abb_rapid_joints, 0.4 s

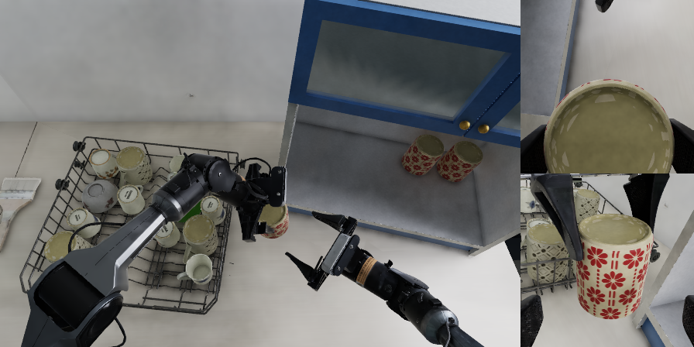R joints 3 70 -15 -65 -48 24, 258 -142 200, 64 71 -29, 76 -61 22, 99. L joints -37 115 -99 -29 61 71, 316 -70 203, 3 -54 -84, -98 13 -12, 79. Camera 11 -2 871, 52 -7 -85, -6 -100 4
T_ROB_R: MoveAbsJ [2.8,70.4,-14.6,-64.8,-48.2,24.3], vmax, fine, tool0;
T_ROB_R: g_MoveTo 99.2;
T_ROB_L: MoveAbsJ [-37.4,115.0,-99.2,-28.9,60.8,70.6], vmax, fine, tool0;
T_ROB_L: g_MoveTo 79.5;

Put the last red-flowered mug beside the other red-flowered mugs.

T_ROB_R: MoveAbsJ [3.5,71.9,-14.6,-63.3,-47.7,23.1], vmax, fine, tool0;
T_ROB_R: g_MoveTo 99.8;
T_ROB_L: MoveAbsJ [-37.9,113.6,-98.9,-29.9,60.4,71.1], vmax, fine, tool0;
T_ROB_L: g_MoveTo 64.1;
